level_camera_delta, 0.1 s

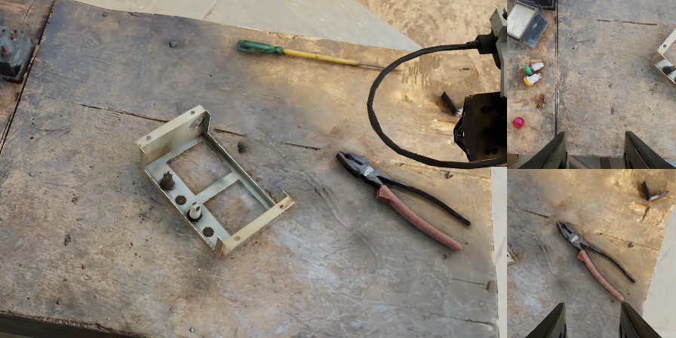R 260 500 309, -8 88 46, 99 1 15, 35. L -261 477 300, 5 91 41, 99 0 -10, 37. Camera 759, 5 89 46, 100 -5 0

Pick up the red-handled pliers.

R494563523505470507497 L551544536492523503499
